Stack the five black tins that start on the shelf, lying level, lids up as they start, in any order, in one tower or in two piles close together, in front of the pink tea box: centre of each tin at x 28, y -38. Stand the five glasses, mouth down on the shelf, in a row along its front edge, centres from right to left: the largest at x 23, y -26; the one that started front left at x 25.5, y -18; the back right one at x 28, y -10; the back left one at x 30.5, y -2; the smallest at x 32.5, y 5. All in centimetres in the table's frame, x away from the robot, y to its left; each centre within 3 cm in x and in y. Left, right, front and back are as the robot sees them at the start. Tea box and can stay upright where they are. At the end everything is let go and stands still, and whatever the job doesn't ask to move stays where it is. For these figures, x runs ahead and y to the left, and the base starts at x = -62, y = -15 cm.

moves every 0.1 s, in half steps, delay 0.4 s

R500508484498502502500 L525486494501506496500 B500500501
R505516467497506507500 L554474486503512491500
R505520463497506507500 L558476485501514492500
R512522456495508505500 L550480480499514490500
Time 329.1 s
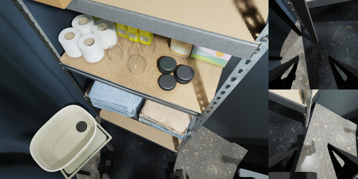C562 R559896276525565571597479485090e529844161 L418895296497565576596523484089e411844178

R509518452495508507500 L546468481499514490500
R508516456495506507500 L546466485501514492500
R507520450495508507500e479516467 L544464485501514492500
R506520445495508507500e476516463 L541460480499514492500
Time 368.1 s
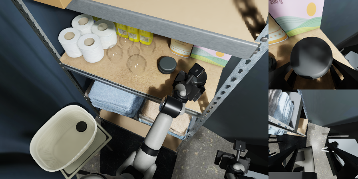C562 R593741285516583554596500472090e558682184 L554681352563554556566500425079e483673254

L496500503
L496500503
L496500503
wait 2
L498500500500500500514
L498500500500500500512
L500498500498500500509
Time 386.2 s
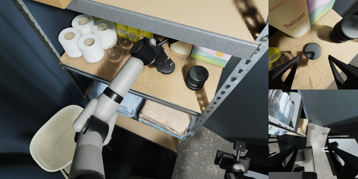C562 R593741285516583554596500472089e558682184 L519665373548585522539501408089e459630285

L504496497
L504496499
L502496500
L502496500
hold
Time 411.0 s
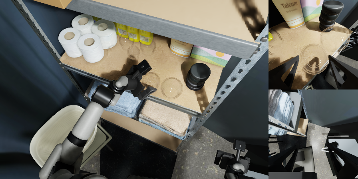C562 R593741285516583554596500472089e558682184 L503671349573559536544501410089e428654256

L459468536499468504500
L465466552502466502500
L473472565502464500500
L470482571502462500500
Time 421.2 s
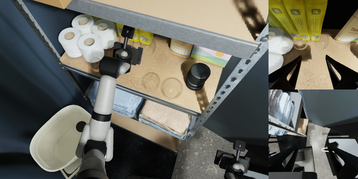C562 R593741285516583554596500472089e558682184 L489660384527560575594500466072e457654274

L501492504
L499494504
L499496504
L500496502
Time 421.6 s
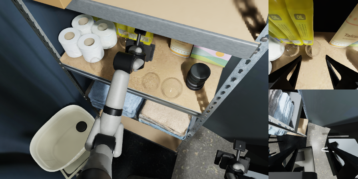C562 R593741285516583554596500472089e558682184 L499661388528560575594500466072e463651277

hold
hold
L506512513500502500518
L512528529502502500518
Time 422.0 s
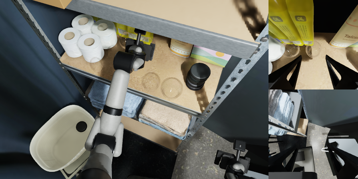C562 R593741285516583554596500472089e558682184 L499660388527559576594500466072e463651277

L517538530500502498510
L518532526
L517520522
L514510514
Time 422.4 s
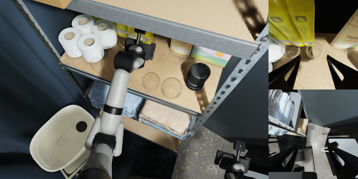C562 R593741285516583554596500472089e558682184 L499663392527558577594501467088e464650278

L514510510
L512510510
L511510508
L511508508
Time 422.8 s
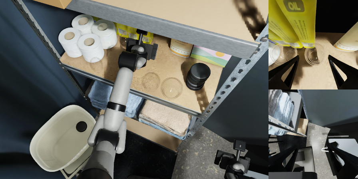C562 R593741285516583554596500472089e558682184 L500668396527559576594500467089e466648280

L509508509
L507508509
L507506509
L507502505
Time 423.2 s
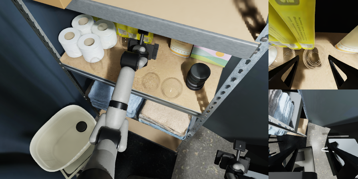C562 R593741285516583554596500472089e558682184 L502671398527559576594501467089e468646281

L506498501
L504496499
L504498499
L502498500
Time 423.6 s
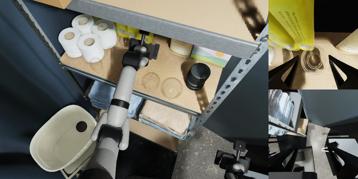C562 R593741285516583554596500472089e558682184 L503673400527559576594501466089e469644282

hold
hold
hold
L500498500500500500495
L500498500500500500495
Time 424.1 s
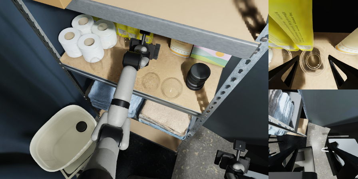C562 R593741285516583554596500472089e558682184 L503673400528559576594500465089e470644282

L500498500500500500495
L500498500500500500495
L500498500500500500495
L500498500500500500495
L500498500500500500495
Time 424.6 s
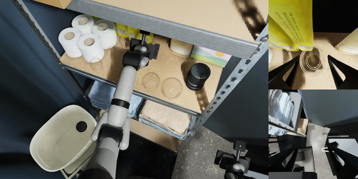C562 R593741285516583554596500472089e558682184 L503673400528559576594500465084e470644282

L500498500500500500495
L500498500500500500495
L500498500500500500495
L500498500500500500495
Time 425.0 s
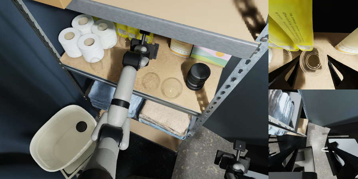C562 R593741285516583554596500472089e558682184 L503673400528559576594500465076e470644282

L492486485500500500508
L483474470
L470464450500512502500
L456474434499520504500
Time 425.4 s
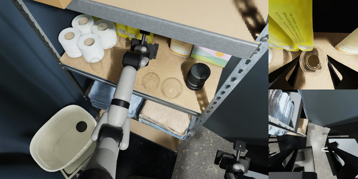C562 R593741285516583554596500472089e558682184 L503673400528559576594500465076e468645281

L453480428498528502500
L455492430499532504500
L459498431499534504500
L464500433499534504500
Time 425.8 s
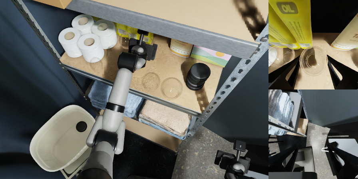C562 R593741285516583554596500472089e558682184 L500665391535557574591499458076e460649277

L466500436500534502500
L469498440500534502500
L465502443500532502500
L471508440500534502500
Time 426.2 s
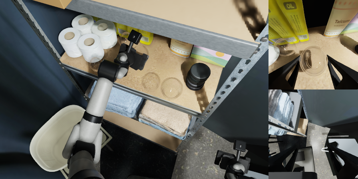C562 R593741285516583554596500472089e558682184 L493665378551559563578500437076e442651270

L476514447500530502500
L481524452498526502500
L491530465500518500500
L497530478500510500500
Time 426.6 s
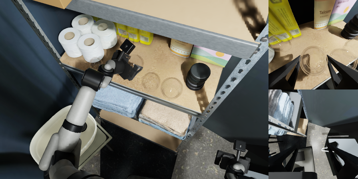C562 R593741285516583554596500472089e558682184 L489665368563559551563500422076e430648263

L502524488
L501520494
L502508498
L502504498
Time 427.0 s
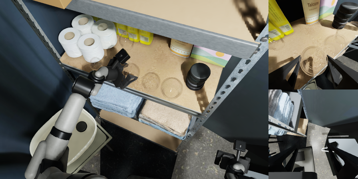C562 R593741285516583554596500472089e558682184 L485671360570559540550500413076e423647257

L504502497
L502502498
L501502496
L503502495
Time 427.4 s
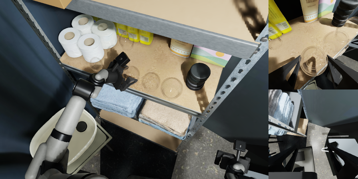C562 R593741285516583554596500472089e558682184 L485673360570559540549500413076e423648256

L504500497
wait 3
L502500498500500500515
L500498500500500500515
L498498500500500500510
L498496500
L498496500
hold
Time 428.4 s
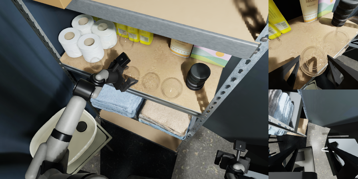C562 R593741285516583554596500472089e558682184 L485673359571559540549500413088e423648256

hold
L487482494
L474466486
L465448485498492502500
L466444487497486505500
L473446506497478505500
L473450522497472505500
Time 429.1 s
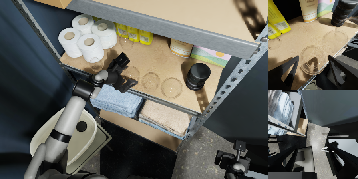C562 R593741285516583554596500472089e558682184 L483670358571558540549500413089e421647256

L482454541498466502500
L492452554502466500500
L497468563500466500500
L497486565498464500500
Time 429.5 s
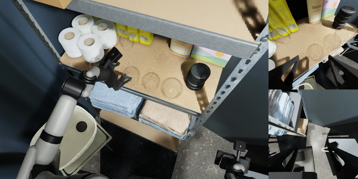C562 R593741285516583554596500472089e558682184 L476662358562563547561499421089e420644256

L504492570500464498500
L507494572502464498500
L511502573502466498500
L511506573502466498500
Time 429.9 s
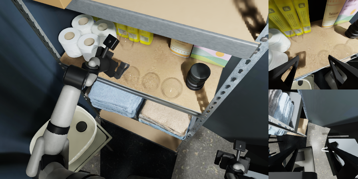C562 R593741285516583554596500472089e558682184 L474656370548563561578501438089e428645264

L513506571504468497500
L518504568506470497500
L516504554506476497500
L514502542504482497500
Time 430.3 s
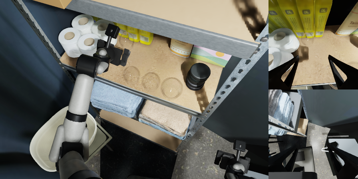C562 R593741285516583554596500472089e558682184 L473657384531562572592501460089e442647273

L507496523502490498500
L503490510
L499490504
L498492502
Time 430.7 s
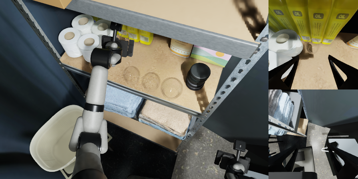C562 R593741285516583554596500472089e558682184 L475660395519560578597501476089e453646278

L498494502
L500494502
L500496500
hold
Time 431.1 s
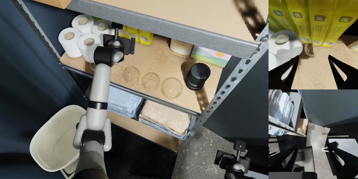C562 R593741285516583554596500472089e558682184 L475660396518559578597500477089e456645279

hold
hold
hold
L502514514
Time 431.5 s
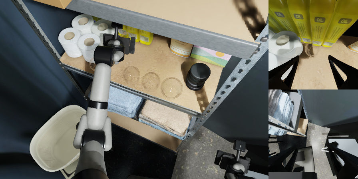C562 R593741285516583554596500472089e558682184 L475659397518559579597500478089e456645280

L504530530
L509538533
L519528530
L520520525
L516510516
L516508512
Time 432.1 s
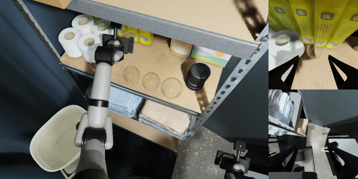C562 R593741285516583554596500472089e558682184 L473665401515559579598501480089e458643281

L514508512
L514510512
L512506510
L512504510
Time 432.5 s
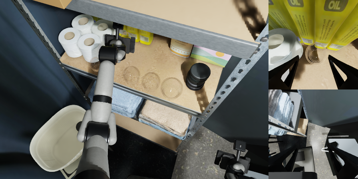C562 R593741285516583554596500472089e558682184 L475668405516559579598501480089e461639283

L510504511
L509506509
L511500504
L509496503
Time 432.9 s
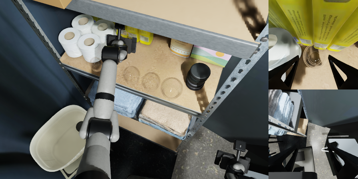C562 R593741285516583554596500472089e558682184 L476671407516559579598501479089e463636285

L506496501
L506496501
L506496499
L506496499
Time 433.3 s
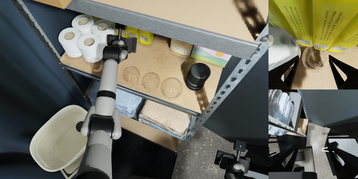C562 R593741285516583554596500472089e558682184 L476672408516559579598501479089e465633286

L504498499
hold
hold
hold
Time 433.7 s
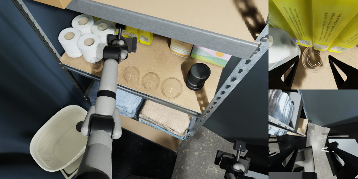C562 R593741285516583554596500472089e558682184 L477672409517559579598501479089e465633286

L500500500500500500495
L500498500500500500495
L500498500500500500495
L500498500500500500495
L500498500500500500495
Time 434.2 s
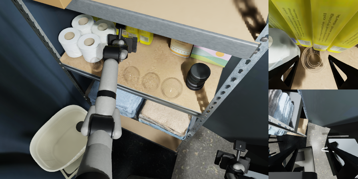C562 R593741285516583554596500472089e558682184 L477672409517559579598500478088e465633286

L500498500500500500495
L500498500500500500495
L500498500500500500495
L500498500500500500495
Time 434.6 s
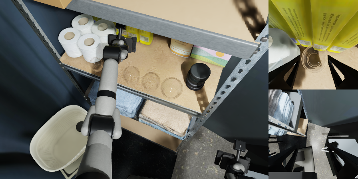C562 R593741285516583554596500472089e558682184 L477672409517559579598500478080e465633286

L500496500500500500495
L500498500500500500495
L500500500500500500495
L500498500500500500495
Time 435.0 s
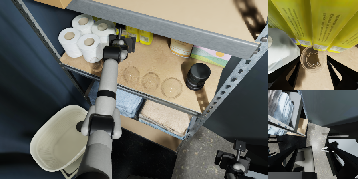C562 R593741285516583554596500472089e558682184 L477672409517559579598500478073e465633286

L493482481500500500508
L486468462
L464462435500500502500
L447470415499502504500
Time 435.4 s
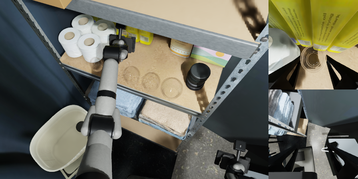C562 R593741285516583554596500472089e558682184 L477672409517559579598500478073e464635285

L441480402499506504500
L438484398499506504500
L442498397499508504500
L452510398498510502500
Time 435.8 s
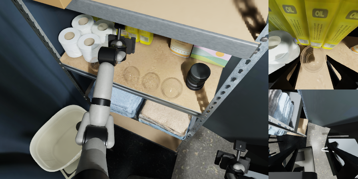C562 R593741285516583554596500472089e558682184 L476663397522558579597499474073e455646278

L466530418498510502500
L475544439496506503500
L489546465
L494538485
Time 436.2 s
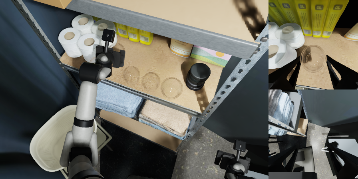C562 R593741285516583554596500472089e558682184 L466660377526557578595500468073e442657265

L497524496
L498518498
L498506500
hold
